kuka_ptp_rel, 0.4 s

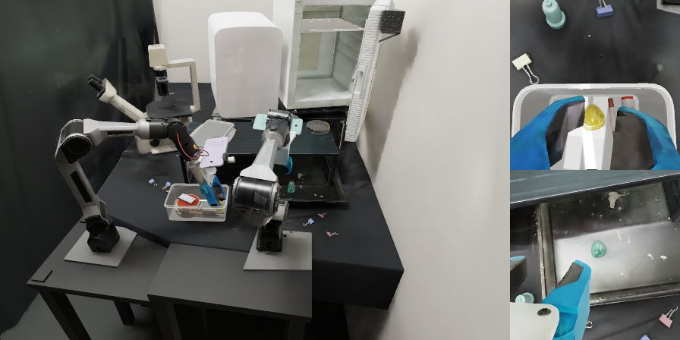R joints -10 40 -43 2 64 132, 202 -299 138, 53 -10 -84, -16 -99 2, 49. L joints -63 92 -71 -14 55 167, 127 -97 46, 0 -43 -90, -100 0 0, 29. Camera -714 -240 786, 81 2 -58, 3 -100 1

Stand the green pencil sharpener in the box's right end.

R: PTP_REL {A1 -16.17, A2 18.47, A3 -0.47, A4 12.13, A5 -6.70, A6 -31.48}
R: GRIP(50.3)
L: PTP_REL {A1 2.83, A2 -2.33, A3 -6.35, A4 1.08, A5 7.86, A6 -12.08}
L: GRIP(30.2)
